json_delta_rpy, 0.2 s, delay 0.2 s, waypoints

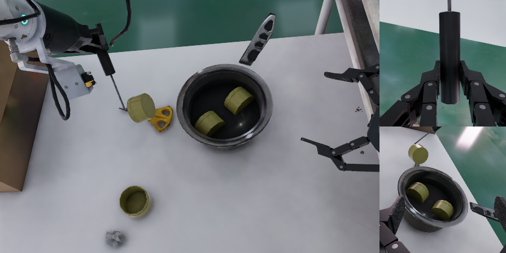R 410 -100 253, 46 84 -28, 84 -32 43, 98. L 597 311 195, 54 -1 -84, -21 97 -15, 22. Camera 149 -2 701, 44 17 -88, 8 -99 -15

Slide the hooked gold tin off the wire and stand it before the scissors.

{"right": {"position": {"x": 1.2, "y": 84.9, "z": -24.2}, "rotation": {"roll": -13.0, "pitch": -23.5, "yaw": 11.3}}, "left": {"position": {"x": -74.4, "y": 17.3, "z": -5.7}, "rotation": {"roll": -6.3, "pitch": 15.4, "yaw": 23.5}, "grip": 0.11}}
